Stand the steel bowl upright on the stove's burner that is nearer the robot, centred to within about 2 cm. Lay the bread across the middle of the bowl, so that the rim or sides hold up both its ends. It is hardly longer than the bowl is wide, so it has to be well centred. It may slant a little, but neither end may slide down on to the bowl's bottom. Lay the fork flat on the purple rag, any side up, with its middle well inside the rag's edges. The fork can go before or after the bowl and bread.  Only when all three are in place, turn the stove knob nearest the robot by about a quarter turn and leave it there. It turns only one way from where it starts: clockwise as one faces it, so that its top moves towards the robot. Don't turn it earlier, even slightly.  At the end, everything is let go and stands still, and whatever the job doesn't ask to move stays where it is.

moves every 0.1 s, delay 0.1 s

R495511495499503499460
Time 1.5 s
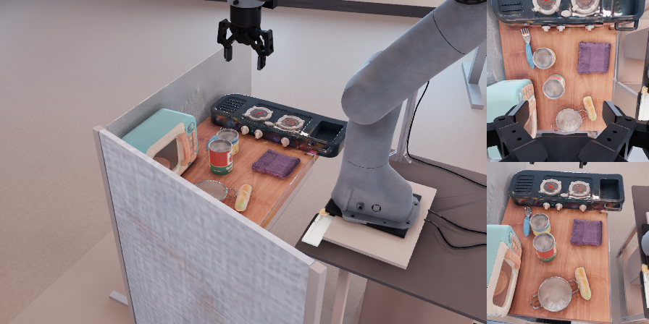C536 R499641547498600503587503450085e604559489

R490522490498506499460
R485532486498508498460
R485532486497510498460
R486530486497511498469
R490519491498507499479
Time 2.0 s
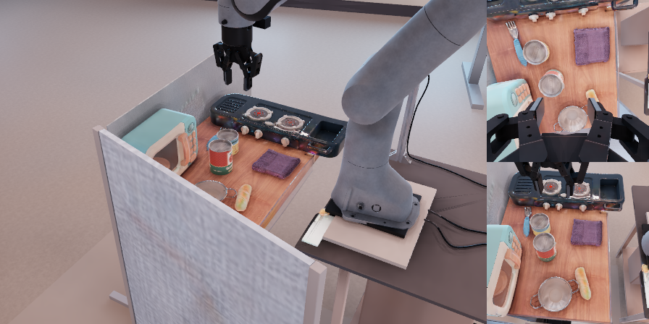C536 R494653542501600499579498439046e597556492

R490521491498507499488
R489524488497510498500
R486533486497511497500
R488524490498507498500
R489520491498507499500
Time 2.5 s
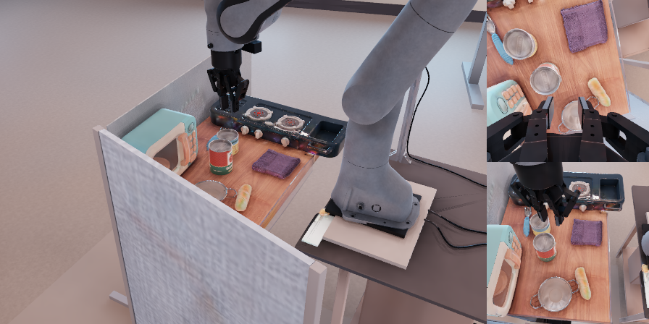C536 R489666536504600494568493427029e585552497

R489522489497510499500
R486533485497511498500
R489524490498507498500
R489520491498507499500
R487521489497510498500
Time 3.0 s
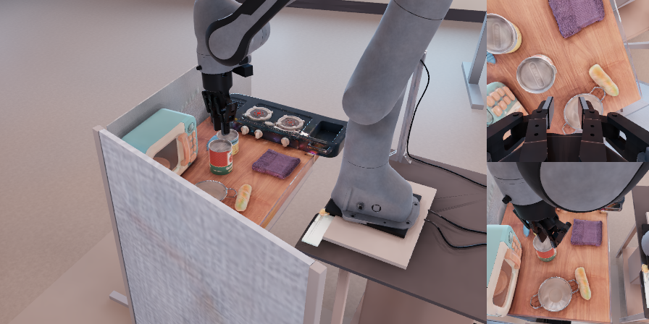C536 R484678530506599489556488418029e573551502

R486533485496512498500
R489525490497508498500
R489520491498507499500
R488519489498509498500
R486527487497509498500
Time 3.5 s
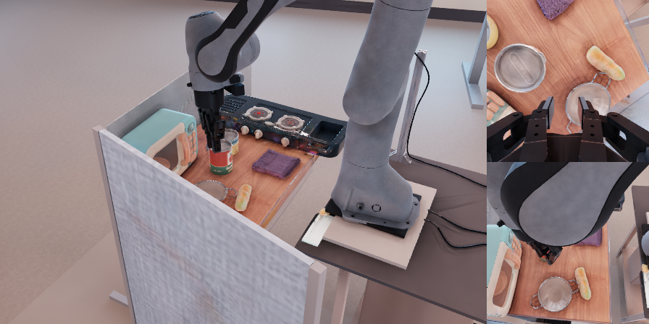C536 R479689525506598483540482410029e561552508

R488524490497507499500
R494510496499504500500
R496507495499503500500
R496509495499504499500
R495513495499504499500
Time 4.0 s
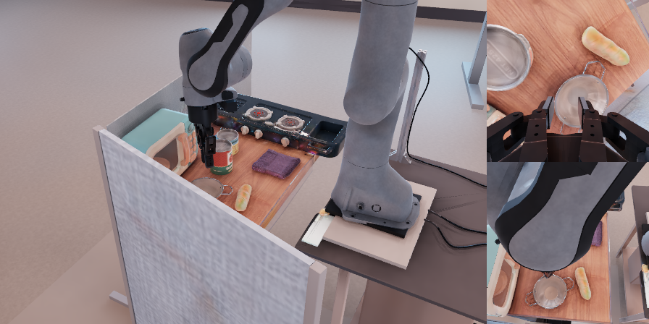C536 R475698521506598479531478407029e551554512

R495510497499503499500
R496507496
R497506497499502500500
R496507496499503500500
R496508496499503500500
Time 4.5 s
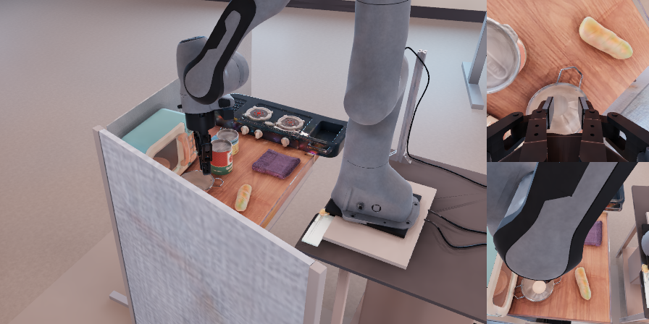C536 R473702519507597478526477406029e546556514

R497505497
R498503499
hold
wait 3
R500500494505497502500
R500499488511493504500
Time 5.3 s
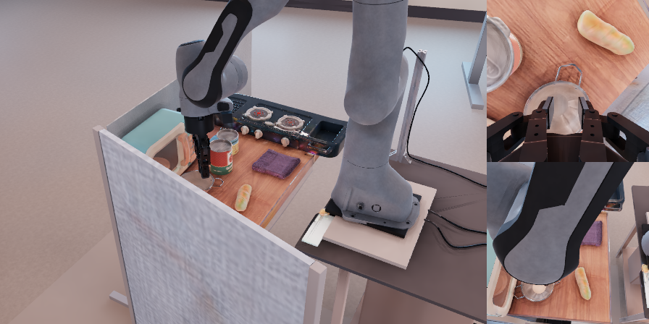C536 R472704519506597478525477406029e545556514

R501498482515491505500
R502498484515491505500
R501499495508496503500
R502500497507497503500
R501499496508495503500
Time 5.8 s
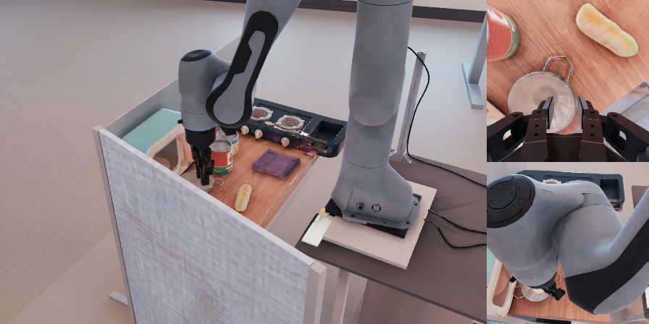C536 R472703512500600497538497407029e548555509

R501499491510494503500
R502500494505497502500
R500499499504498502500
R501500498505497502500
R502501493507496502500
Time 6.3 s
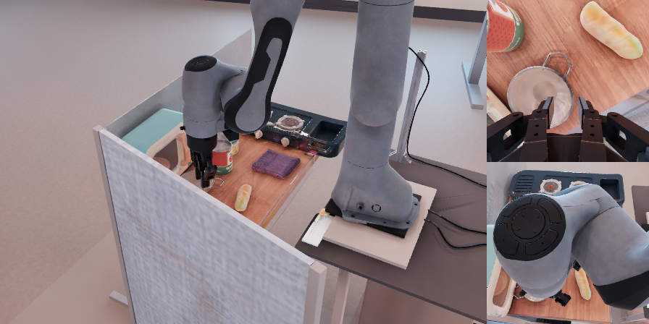C536 R472703509496600508544509411029e548555508

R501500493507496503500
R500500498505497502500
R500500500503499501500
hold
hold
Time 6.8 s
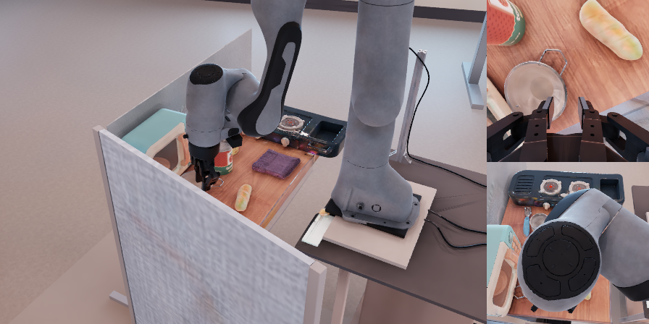C536 R472704507492599515548517414029e548555508

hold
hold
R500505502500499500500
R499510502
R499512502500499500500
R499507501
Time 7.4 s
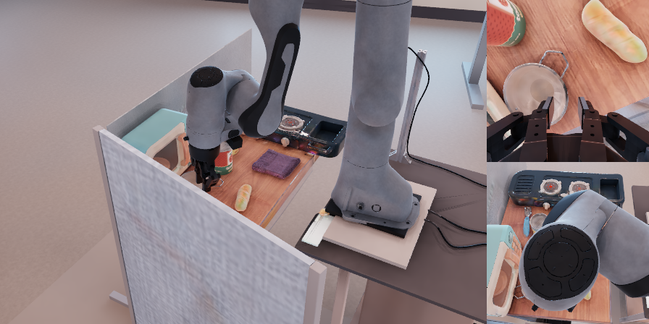C536 R473706507492598516549517415029e546556508

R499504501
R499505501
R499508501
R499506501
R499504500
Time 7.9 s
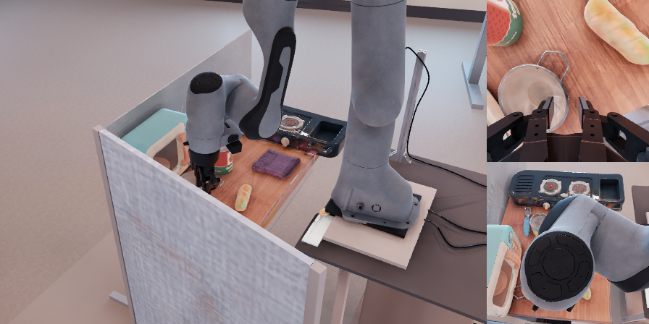C536 R472709508493598516549517415029e542557510

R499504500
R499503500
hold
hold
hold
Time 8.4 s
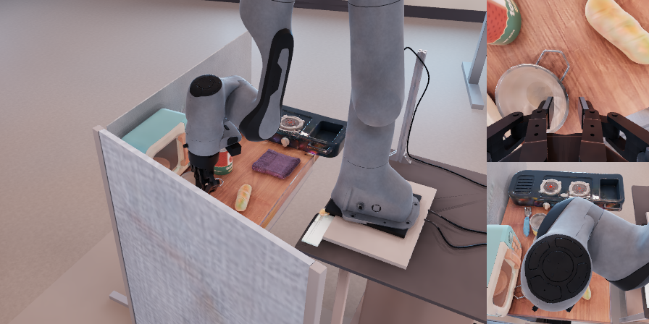C536 R472711508492598516549518415029e540558510

hold
R501500500499499501470
R501500500499499501470
R501501501500500500475
R500500501501500500484
R499500499500500500493
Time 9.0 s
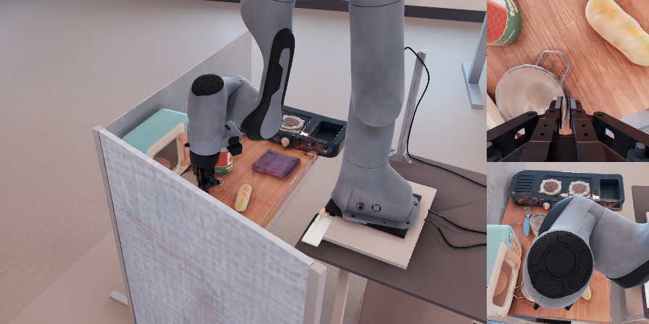C536 R472711508492598515550518415007e541558510

R500501499499500500493
R503487499500504500493
R506473498501507500493
R516454498502512500493
R524447499501517500494
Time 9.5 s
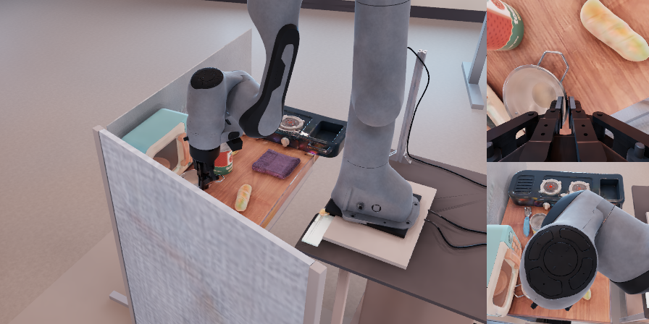C536 R473704508492598517542518411006e549555508

R535453509501518499494
R538461518501518499494
R532479527501515499494
R523490529501512500494
R518497529501511500494
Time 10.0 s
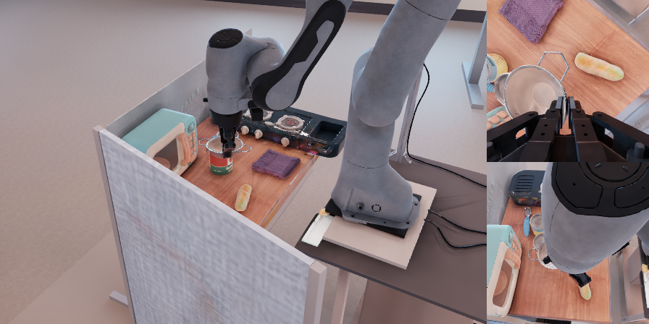C536 R489685516499598520514520403006e582551500

R512497520501508500494
R512497521501508501494
R513500526501510500494
R517502536501511500494
R510500524501507500494
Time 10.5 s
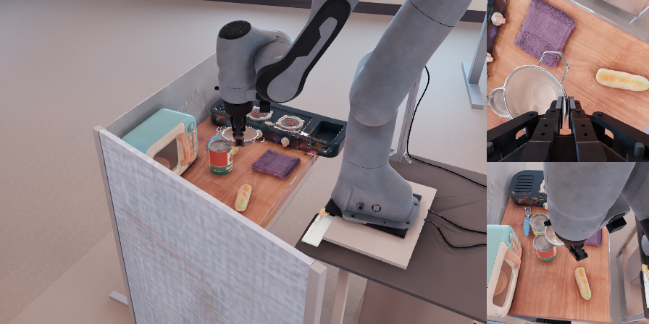C536 R497685529503598521496521402006e586552499

R510501521501507501494
R513503525501509501494
R517504535501511500494
R511503524501507500494
R509503521501507500494
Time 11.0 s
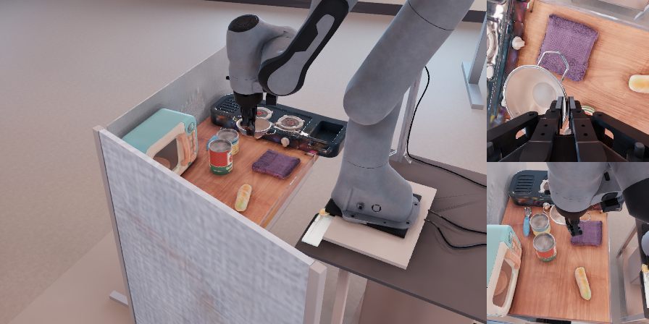C536 R504686543507597521480522405006e585552498

R512505525501510501494
R518506534501512500494
R511505523501507500494
R511504520502507500494
R514504524502510501494
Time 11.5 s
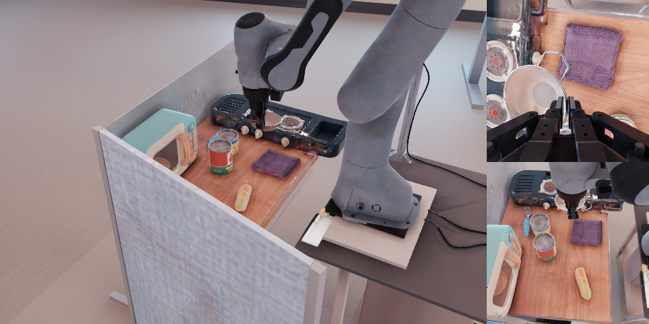C536 R510689555510597521465524409006e581551499

R521507532501511500494
R513505522500507500494
R512505519501504500494
R515505521501503500494
R520508524
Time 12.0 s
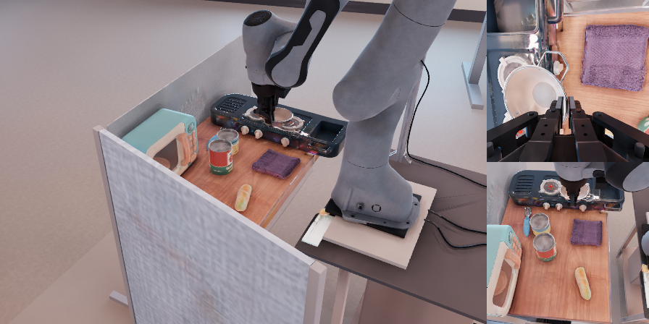C536 R519691566513597521453525416006e577551502

R514507520500501500494
R506503511
R505504508
R506506507
R507508508
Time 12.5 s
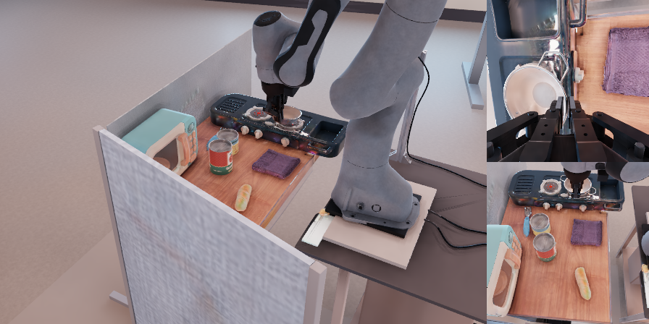C536 R525695573514597521451525416006e574551506

R505506507
R503504506
R503504505
R504504506
R504504506
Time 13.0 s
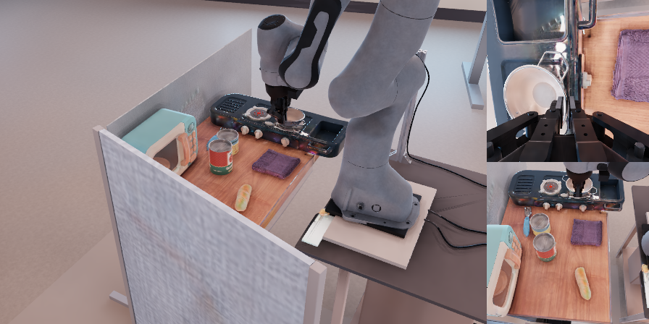C536 R527698576514597521451525416006e571551510

R502503504
R501502501
hold
hold
hold
R500501500500501501540
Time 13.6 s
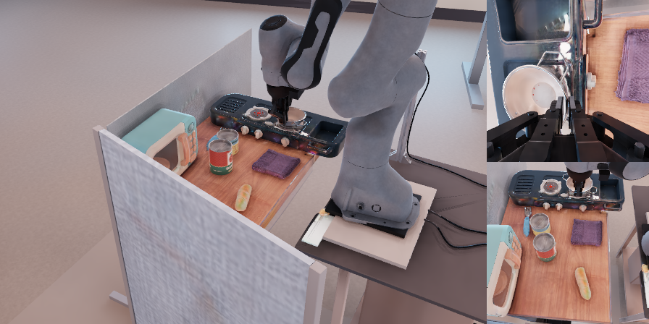C536 R528698577514597522451525416006e571551511

R500501500500501501540
R500499500500500500540
R499496501500500500540
R493493501499493499540
R487490500497486498533
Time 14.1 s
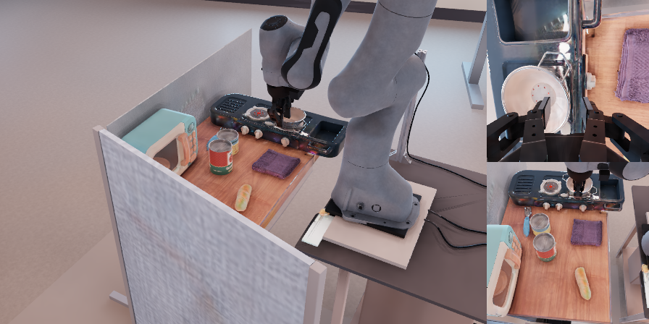C536 R528698577513597521453525415042e571551511

R482491501497483498524
R480493503496483498515
R479497504496483499506
R479498506496483498500
R478499506496483498500
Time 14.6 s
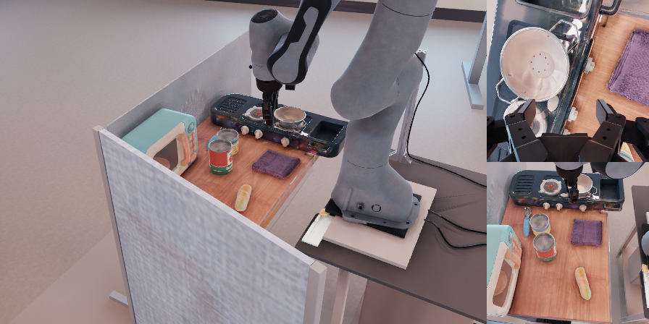C536 R519695578510598519482521404070e570551512

R479499505496483498500
R478500505496483498500
R479500506496483498500
R479500505495483498500
R479500506496483498500
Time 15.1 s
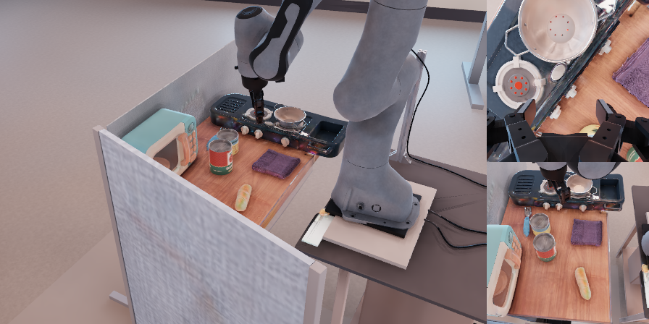C536 R508696580508598515516514402070e563552518

R479500505496483498500
R478501505496483498500
R478501504495483498500
R477501504496483498500
R478501503496483499500
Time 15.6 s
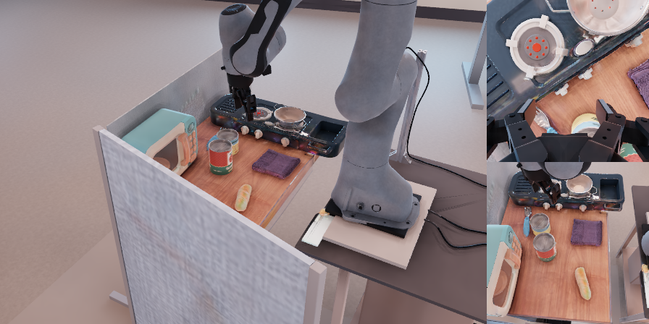C536 R498697583508599511547506412070e556554523

R478502503496483499500
R478502503495483498500
R478503503496483498500
R477504501496483498500
R479504500496483498500
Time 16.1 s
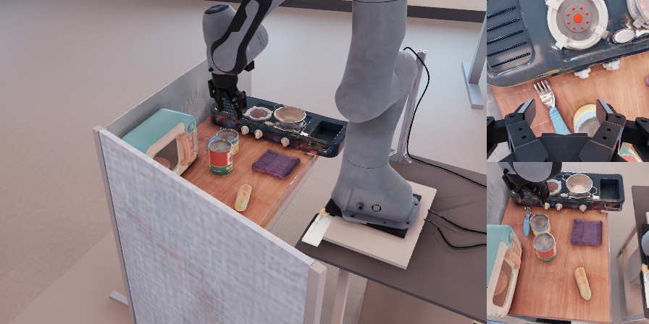C536 R487699585509599507573498431070e549558527

R478505498495483498500
R478505499496483498500
R487503499497490499500
R490504498498492499500
R491503497498490499500
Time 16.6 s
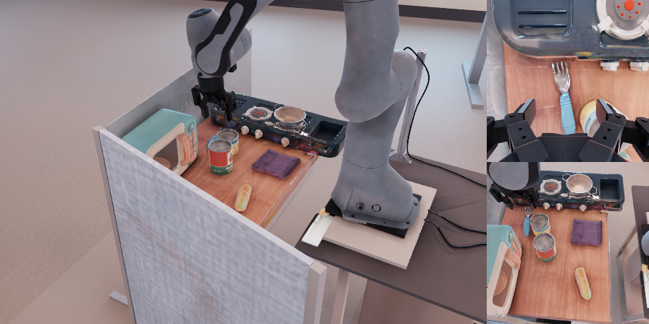C536 R479702584511599504588492454070e542562531

R487505495497489499500
R491503497498494500500
R495502499499496500500
R497502498499494500500
R494504496499494500500
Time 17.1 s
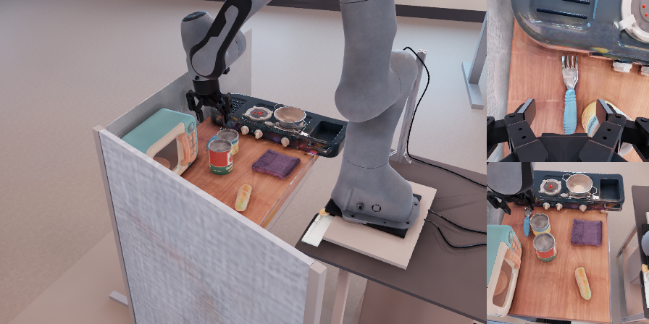C536 R475704583512599502594490467070e539563533

R494505497498494500500
R495504498498494499500
R496503498499495499500
R496500498
R497498499
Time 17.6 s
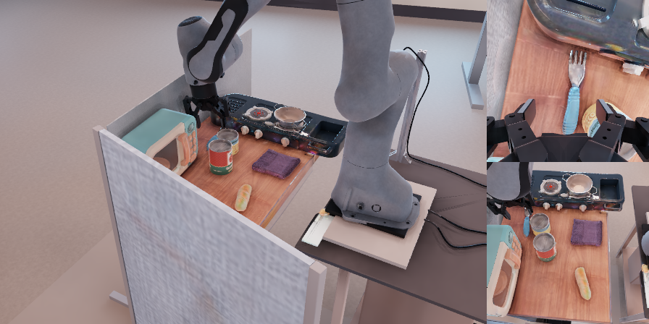C536 R474707582513599501597488477070e537565535

R499498500
R499498500
R499498500
R499498499
R499498499
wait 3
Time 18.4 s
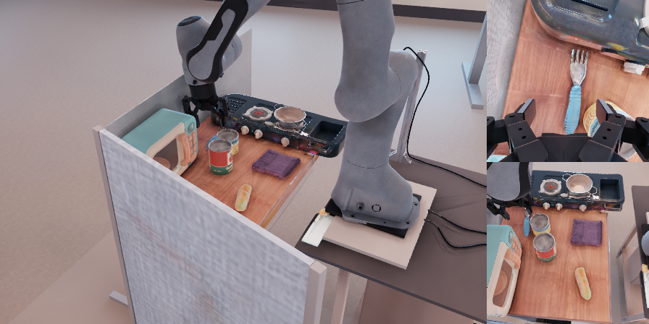C536 R473707581513599501597488477070e537565535

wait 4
R500507499500499500500
R501512499500498500500
R501515499
R501509501500498501500
R501506502
R501506502
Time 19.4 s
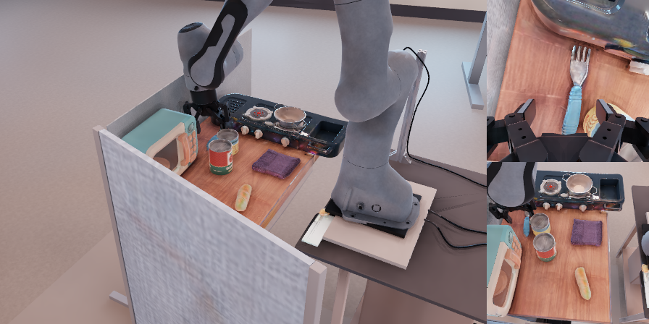C536 R474711580512599501597488479070e536567536

R501509501
R500509501
R500508502
R500507502
R500504502
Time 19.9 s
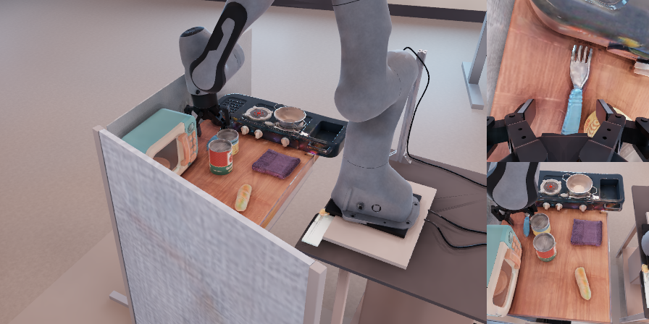C536 R474714580512599501597488480070e535568537

R500502502
R499500502
hold
hold
hold
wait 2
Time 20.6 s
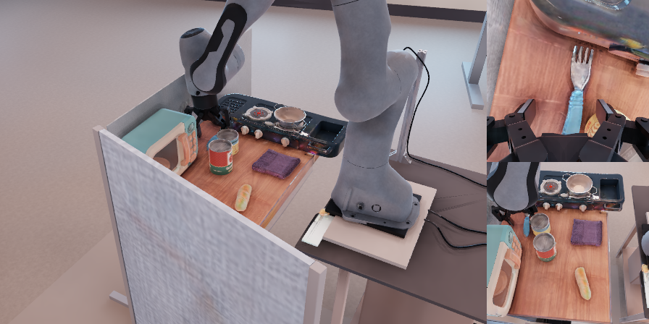C536 R474715581512599501597488480070e534568537

hold
R500501500500500500460
R500501500500500500460
R500501500500500500460
R500501500500500500460
R500500500500500500460
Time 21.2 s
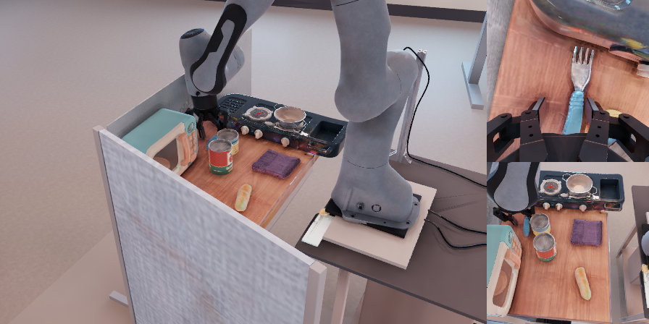C536 R474715581512599501597488480042e534568538

R500500500500500500463
R501500500500500499473
R501500500500500499482
R500485499500500500483
R498471497500500500483
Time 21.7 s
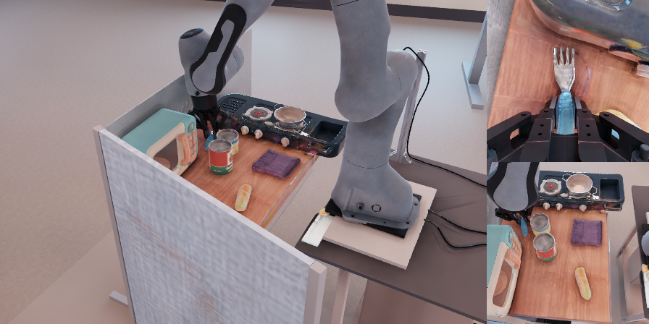C536 R474715581513599501597488480017e535567536

R502453488500501499490
R507447479499501498490
R519454470499501498490
R527462467499500498490
R532479470
